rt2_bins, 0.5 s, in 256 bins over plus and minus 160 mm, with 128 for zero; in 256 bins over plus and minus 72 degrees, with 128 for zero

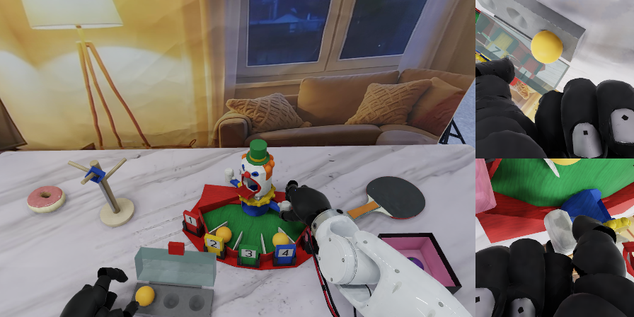R 536 -120 93, 30 57 -76, -89 46 -1, 27, tips -56 -110 191, -44 -147 200, -50 -116 104, -25 -109 113, -14 -106 107. L 334 225 71, 49 -75 -44, 82 57 -5, 48, tips -30 108 212, -16 160 215, -23 116 122, -2 109 119, 11 106 111. Camera 82 -8 695, 72 1 -69, 0 -100 -1

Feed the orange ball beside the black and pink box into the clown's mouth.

0 128 128 128 128 128 128 184 128 128 128 128 128 128 128 128 128 128 128 128 128 128 128 129 125 123 128 128 128 117 128 128 128 128 128 128 128 128 128 128 128 128 128 128 128
